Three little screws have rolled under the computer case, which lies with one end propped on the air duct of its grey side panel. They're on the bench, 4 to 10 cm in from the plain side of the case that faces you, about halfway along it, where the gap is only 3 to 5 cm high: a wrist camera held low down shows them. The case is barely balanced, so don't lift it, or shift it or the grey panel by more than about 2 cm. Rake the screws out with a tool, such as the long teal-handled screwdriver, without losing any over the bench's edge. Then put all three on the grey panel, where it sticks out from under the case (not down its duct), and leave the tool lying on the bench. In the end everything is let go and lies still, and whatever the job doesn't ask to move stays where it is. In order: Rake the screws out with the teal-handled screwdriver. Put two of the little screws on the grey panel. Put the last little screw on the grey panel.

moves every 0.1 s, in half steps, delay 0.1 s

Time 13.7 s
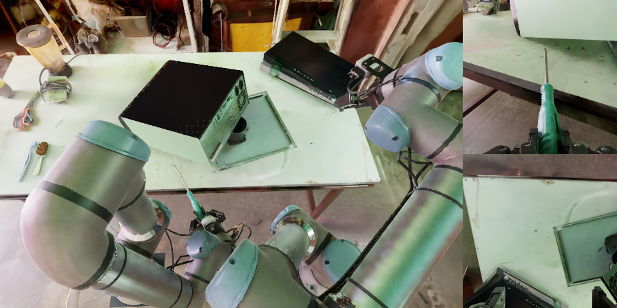C560 R587647376495589546400498494087 L472743334458555573587501549025

L520488540491518493490
L522490542490518495490
L522490544490520495490
L522490542490518495490
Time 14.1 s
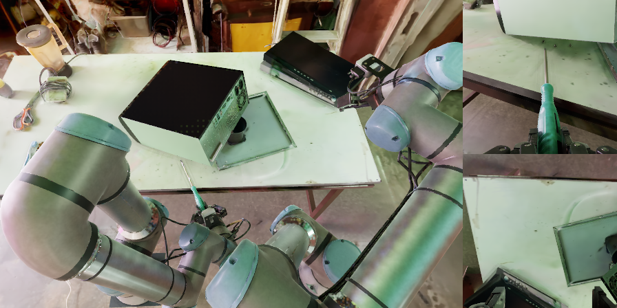C560 R587647376495589546400498494087 L475742339465559573590501543025

L518492544492518495490
L516494544492516495490
L513496548494516495490
L511498547494516497490
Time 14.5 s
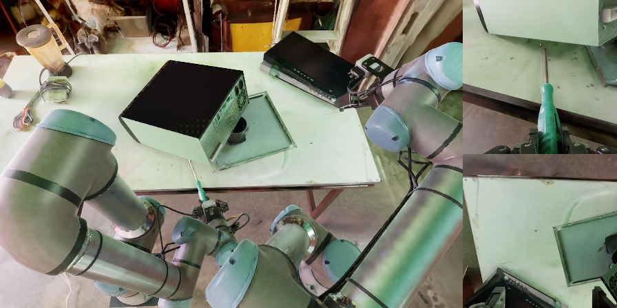C560 R587647376495589546400498494087 L477741344472562573593501536025

L510498543496514498490
L504500545496510498490
L500500544498508498490
L495502548498506498490
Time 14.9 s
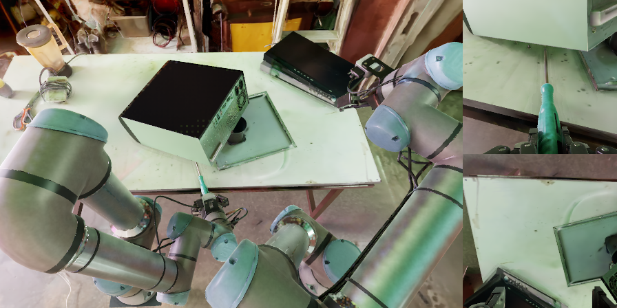C560 R587647376495589546400498494087 L478741349476564573595500531025

L493504550498506500490
L493504546
L491504545498504500490
L491504545
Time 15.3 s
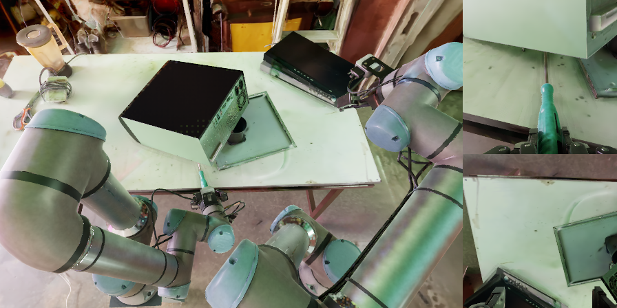C560 R587647376495589546400498494087 L477742354478564573596500528025

L489504545498504498490
L487504547
L490502537
L486502537498500500490
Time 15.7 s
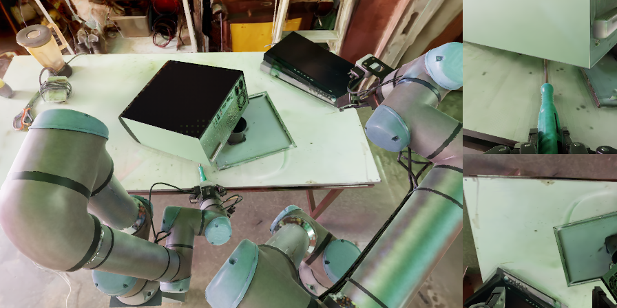C560 R587647376495589546400498494087 L476743360480565573596500527025

L484502539498498500490
L482502534
L477500528498492500490
L474500521498486498490
